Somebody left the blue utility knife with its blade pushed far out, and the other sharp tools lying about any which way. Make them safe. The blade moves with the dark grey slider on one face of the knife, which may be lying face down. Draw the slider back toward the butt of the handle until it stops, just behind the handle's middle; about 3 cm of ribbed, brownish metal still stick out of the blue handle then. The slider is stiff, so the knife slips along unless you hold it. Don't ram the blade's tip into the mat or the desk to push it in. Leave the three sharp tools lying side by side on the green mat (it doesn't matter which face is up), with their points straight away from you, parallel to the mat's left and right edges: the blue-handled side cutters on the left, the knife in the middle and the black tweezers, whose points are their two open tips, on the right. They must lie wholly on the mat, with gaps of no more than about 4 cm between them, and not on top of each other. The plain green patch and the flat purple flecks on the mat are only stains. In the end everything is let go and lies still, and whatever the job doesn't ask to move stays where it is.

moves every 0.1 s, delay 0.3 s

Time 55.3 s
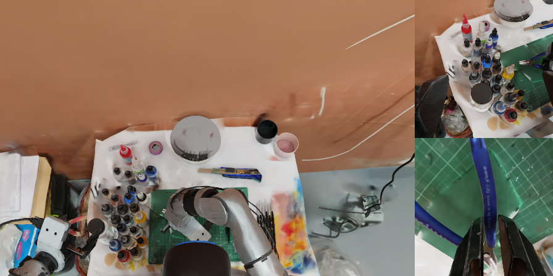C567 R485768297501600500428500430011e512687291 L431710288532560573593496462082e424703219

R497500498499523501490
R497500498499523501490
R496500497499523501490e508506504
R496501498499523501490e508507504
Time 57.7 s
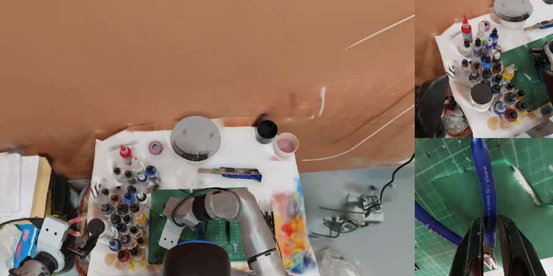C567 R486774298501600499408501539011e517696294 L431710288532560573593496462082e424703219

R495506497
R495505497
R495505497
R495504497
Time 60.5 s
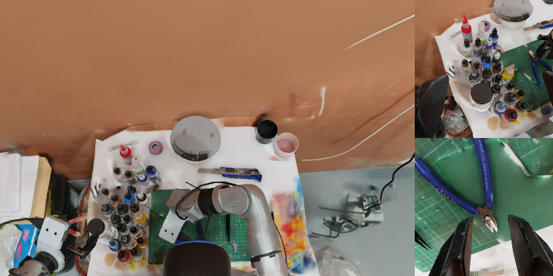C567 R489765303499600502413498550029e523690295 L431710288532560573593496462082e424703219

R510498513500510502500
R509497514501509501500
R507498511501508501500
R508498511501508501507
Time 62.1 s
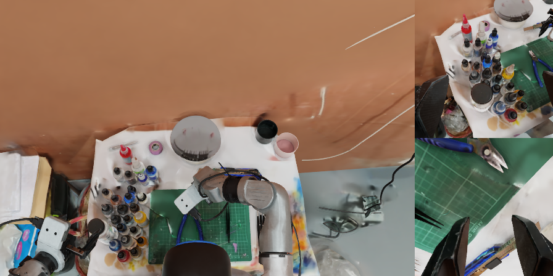C567 R502765317494600505439492579036e535691297 L431710288532560573593496462082e424703219

R514499512500510501500
R513499511500510501500
R513499510500510500500
R514498510500509500500
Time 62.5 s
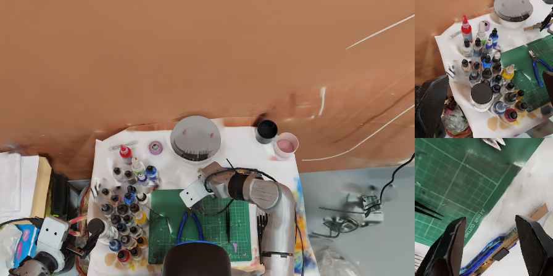C567 R508765321494600506449492586042e538692297 L431710288532560573593496462082e424703219

R515498511500510500500e509504499
R515499510500510500500
R513498511501509500500
R514496512502509500505
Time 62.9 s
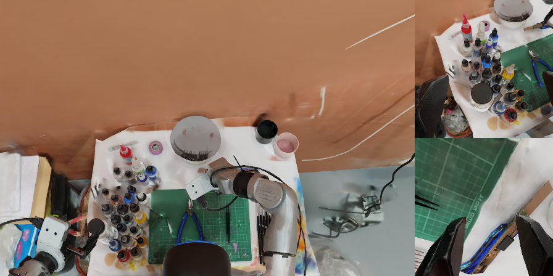C567 R512766323495600506458492590042e540692297 L431710288532560573593496462082e424703219

R515497512501509500505
R515498511501509500500
R515498510500509500500
R514498509500509500500
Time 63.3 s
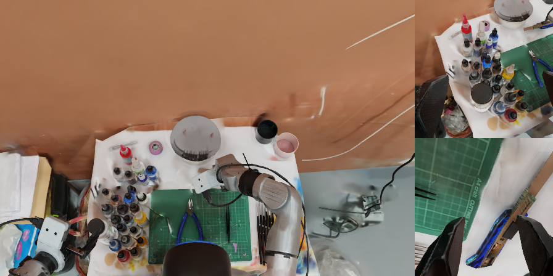C567 R517766326496600508468492594046e542694296 L431710288532560573593496462082e424703219

R514498509500510500500
R515498508500510501500
R516498509500510500500
R515498508500510500500
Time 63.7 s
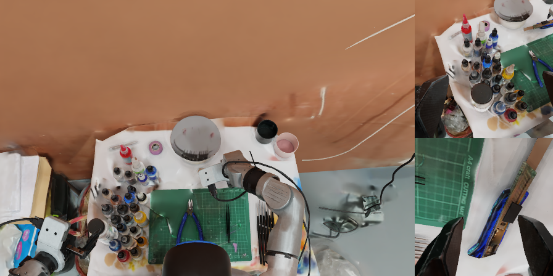C567 R522766329498600508477492597047e544695296 L431710288532560573593496462082e424703219

R513498508500509500500
R509498505500507501500
R510497506501506501500
R510497505500506501500
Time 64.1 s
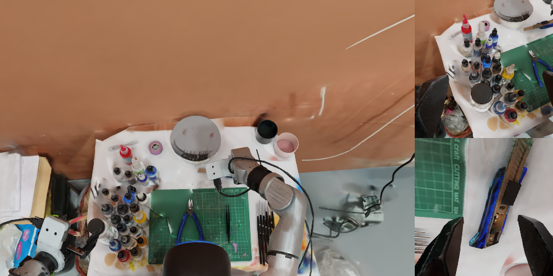C567 R526767331499600508486492599047e545695296 L431710288532560573593496462082e424703219

R510498505500506500500
R509498505500506501500
R508498505500506501500
R508497505501505501500
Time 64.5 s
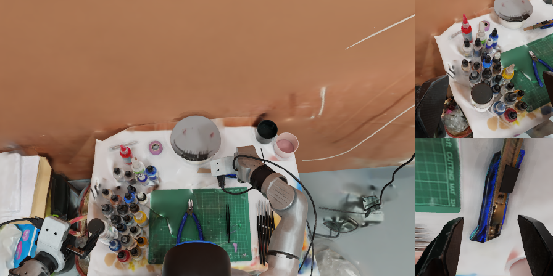C567 R529767332500600508492492599047e546696296 L431710288532560573593496462082e424703219

R507497505501505500500
R506498503500504500500
R506498503500504500500
R505498503500504501500
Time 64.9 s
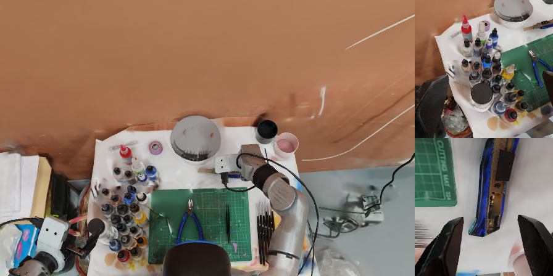C567 R532767334500600508498492600047e546697296 L431710288532560573593496462082e424703219

R505498503500504501500
R504498503500504501500
R504499503
R503501503
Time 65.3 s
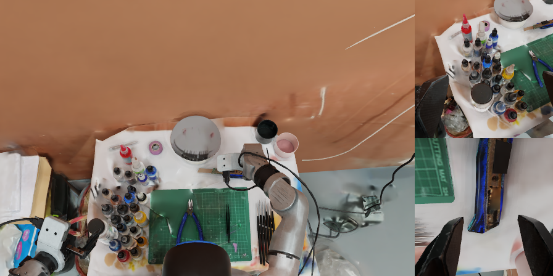C567 R534767334501600508501492600047e546697295 L431710288532560573593496462082e424703219

R502502503
R502502503501502500500
R502502503
R502502503
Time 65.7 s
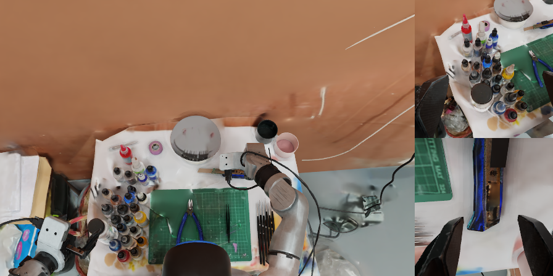C567 R535768334501600508503492600047e546698295 L431710288532560573593496462082e424703219

R502500503
R501498503
R501498503
R501498502
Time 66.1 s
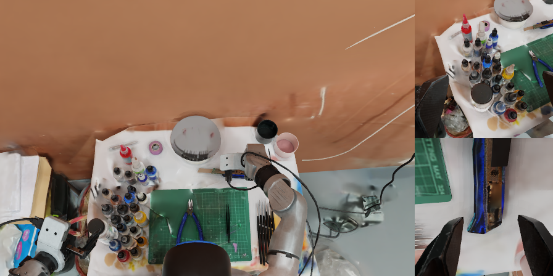C567 R535769334501600508504492600047e546699295 L431710288532560573593496462082e424703219

R501498502
R500498502
R501498502
R501498501
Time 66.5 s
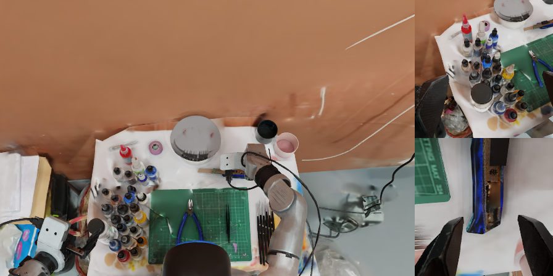C567 R535769335501600508504492600047e546699295 L431710288532560573593496462082e424703219

hold
hold
hold
hold
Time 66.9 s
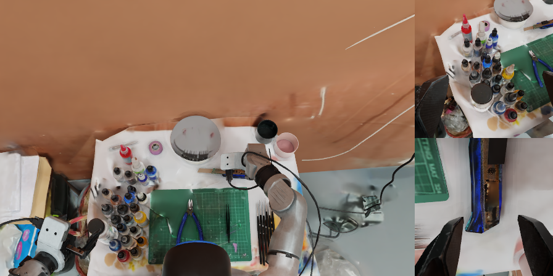C567 R536769335501600508504492600047e546699295 L431710288532560573593496462082e424703219

hold
R500502500
R500504500
R500506501
R499508500
R500508499
R501508499
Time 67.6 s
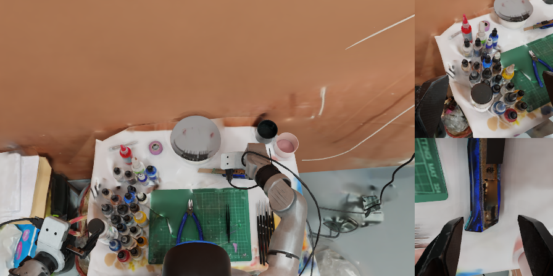C567 R536769335501600509505491599047e546699295 L431710288532560573593496462082e424703219

R500508499
R500508499
R500508499
R501509499
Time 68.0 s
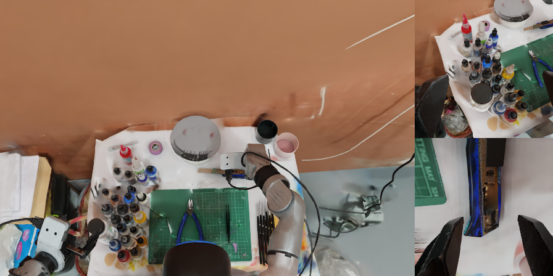C567 R535771335500600509505491600047e545701295 L431710288532560573593496462082e424703219

R501509499
R501508499
R501508499
R501508499
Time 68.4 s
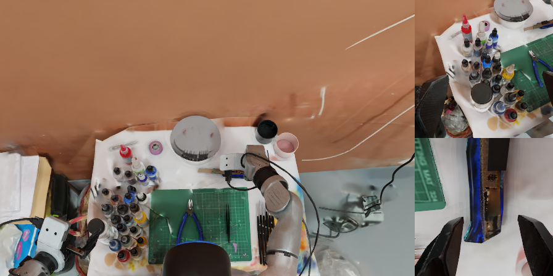C567 R535773335500600508505492599047e544703295 L431710288532560573593496462082e424703219

R501508499
R502508500
R502508500
R502508499
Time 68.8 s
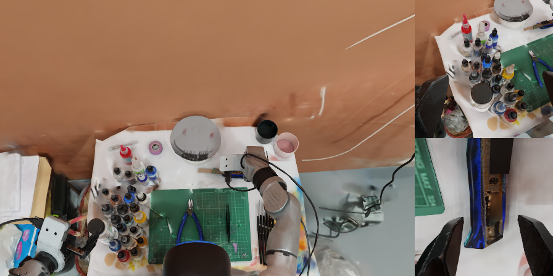C567 R535775335500600508506492599047e543704295 L431710288532560573593496462082e424703219

R502507498
R502507498
R502507498
R502508499
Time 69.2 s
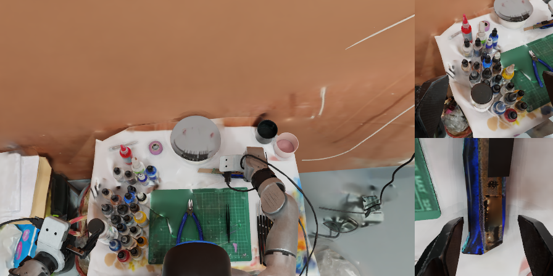C567 R535777335500600509506491599047e542706295 L431710288532560573593496462082e424703219

R502508499
R502508499
R500500500500500500500
R500500500
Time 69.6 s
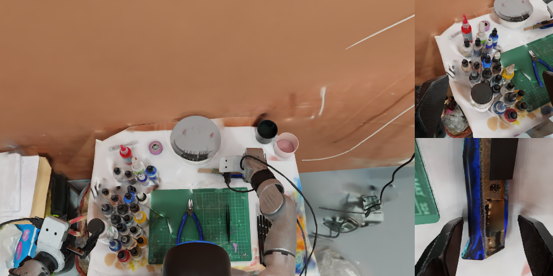C567 R535778336499600509506491599047e542707295 L431710288532560573593496462082e424703219

R500501498
hold
hold
hold
